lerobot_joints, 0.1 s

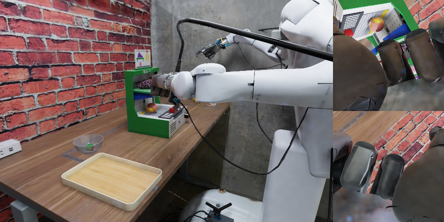R joints -70 -67 45 -96 28 -36 46, 528 -486 403, 36 85 -38, -73 51 46, 53, tips -25 -125 250, -22 -189 251, -3 -137 150, 18 -140 143, 34 -152 127. L joints 103 52 -41 -113 42 -43 19, 395 295 231, 39 -39 -83, 81 -28 51, 75, tips -55 123 240, -56 211 239, -19 146 142, 0 150 131, 19 159 122. Camera 42 970 418, 45 -85 -28, -88 -47 0
{"right_j1.pos": -70.2, "right_j2.pos": -67.1, "right_j3.pos": 45.2, "right_j4.pos": -95.8, "right_j5.pos": 28.2, "right_j6.pos": -36.2, "right_j7.pos": 46.1, "right_grip.pos": 56, "right_thumb_x.pos": -24.8, "right_thumb_y.pos": -124.6, "right_thumb_z.pos": 249.9, "right_index_x.pos": -22.5, "right_index_y.pos": -188.8, "right_index_z.pos": 251.0, "right_middle_x.pos": -3.4, "right_middle_y.pos": -137.3, "right_middle_z.pos": 150.1, "right_ring_x.pos": 18.3, "right_ring_y.pos": -139.8, "right_ring_z.pos": 142.8, "right_little_x.pos": 34.0, "right_little_y.pos": -151.7, "right_little_z.pos": 126.8, "left_j1.pos": 102.8, "left_j2.pos": 52.3, "left_j3.pos": -41.3, "left_j4.pos": -113.3, "left_j5.pos": 41.5, "left_j6.pos": -43.2, "left_j7.pos": 19.3, "left_grip.pos": 80, "left_thumb_x.pos": -55.1, "left_thumb_y.pos": 123.5, "left_thumb_z.pos": 240.0, "left_index_x.pos": -56.3, "left_index_y.pos": 211.4, "left_index_z.pos": 238.9, "left_middle_x.pos": -19.1, "left_middle_y.pos": 145.7, "left_middle_z.pos": 141.9, "left_ring_x.pos": -0.2, "left_ring_y.pos": 150.5, "left_ring_z.pos": 131.5, "left_little_x.pos": 18.9, "left_little_y.pos": 159.0, "left_little_z.pos": 122.3}

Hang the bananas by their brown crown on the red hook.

{"right_j1.pos": -73.2, "right_j2.pos": -63.9, "right_j3.pos": 47.0, "right_j4.pos": -96.5, "right_j5.pos": 21.6, "right_j6.pos": -29.6, "right_j7.pos": 46.6, "right_grip.pos": 59, "right_thumb_x.pos": -24.7, "right_thumb_y.pos": -124.9, "right_thumb_z.pos": 249.9, "right_index_x.pos": -22.4, "right_index_y.pos": -188.5, "right_index_z.pos": 251.0, "right_middle_x.pos": -3.4, "right_middle_y.pos": -137.3, "right_middle_z.pos": 150.1, "right_ring_x.pos": 18.3, "right_ring_y.pos": -139.9, "right_ring_z.pos": 142.7, "right_little_x.pos": 34.0, "right_little_y.pos": -151.7, "right_little_z.pos": 126.8, "left_j1.pos": 102.8, "left_j2.pos": 52.3, "left_j3.pos": -41.3, "left_j4.pos": -113.3, "left_j5.pos": 41.5, "left_j6.pos": -43.2, "left_j7.pos": 19.3, "left_grip.pos": 83, "left_thumb_x.pos": -55.0, "left_thumb_y.pos": 123.6, "left_thumb_z.pos": 240.0, "left_index_x.pos": -55.9, "left_index_y.pos": 210.6, "left_index_z.pos": 239.0, "left_middle_x.pos": -19.1, "left_middle_y.pos": 145.7, "left_middle_z.pos": 141.9, "left_ring_x.pos": -0.1, "left_ring_y.pos": 150.4, "left_ring_z.pos": 131.5, "left_little_x.pos": 18.9, "left_little_y.pos": 159.1, "left_little_z.pos": 122.3}
